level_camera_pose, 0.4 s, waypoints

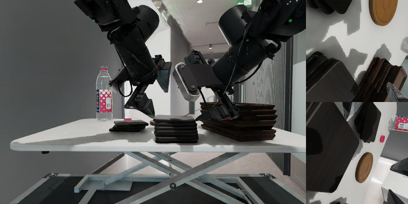R 91 16 463, -51 56 65, -34 -83 44, 88. L 15 17 488, 36 72 59, 38 -69 61, 88. Camera 107, 0 4 100, 100 0 0
R523504366449556565466417544088 L504504372536572559538431561088

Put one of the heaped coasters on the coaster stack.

R525504365449556565466417545088 L502505372537573558539431562088
